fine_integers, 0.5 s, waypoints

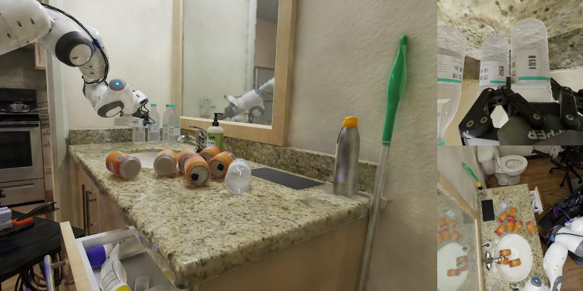R 868 98 104, 78 32 -54, -37 93 1, 63. Camera -294 -838 211, 92 38 -15, 38 -92 3
86837,9823,10435,-3971,21130,2320,6264

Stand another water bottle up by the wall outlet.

87357,9979,10508,-4095,20956,2312,7895
